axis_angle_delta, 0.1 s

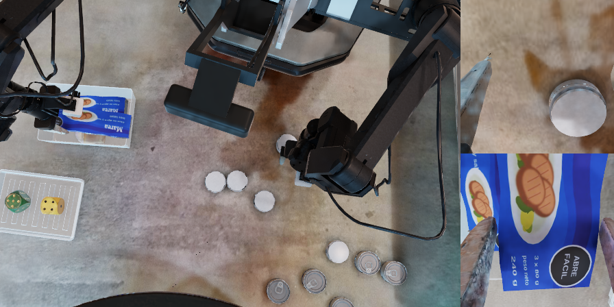R 320 -433 156, -3 24 -97, 96 27 4, 69. L 226 201 76, 28 5 -96, 16 -99 0, 89. Camera 434 66 1144, -16 -5 -99, -32 95 0

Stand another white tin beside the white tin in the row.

right position: -0.9 -2.6 -1.1; rotation: 0.33 0.88 -0.35 2.9; gripper: 3.1
left position: -2.6 -2.0 -0.4; rotation: -0.12 0.26 -0.96 4.3; gripper: 9.0
